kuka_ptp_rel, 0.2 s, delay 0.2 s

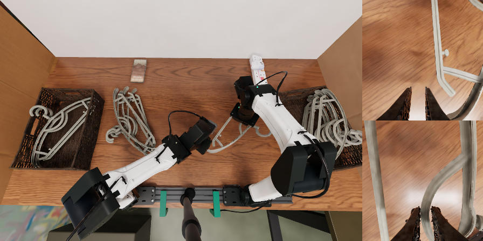R joints 8 101 78 -68 12 42, 317 -238 113, 1 -21 -98, -56 -81 17, 10. L joints -53 87 52 -14 3 -16, 240 -70 118, 36 -52 -77, -64 -74 20, 17. Camera 61 31 791, 36 1 -93, 1 -100 -1

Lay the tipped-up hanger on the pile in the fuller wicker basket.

R: PTP_REL {A1 0.02, A2 -0.05, A3 -0.16, A4 0.09, A5 0.04, A6 -0.02}
R: GRIP(0.0)
L: PTP_REL {A1 -0.01, A2 0.14, A3 -0.25, A4 0.26, A5 0.18, A6 -0.03}
L: GRIP(17.3)
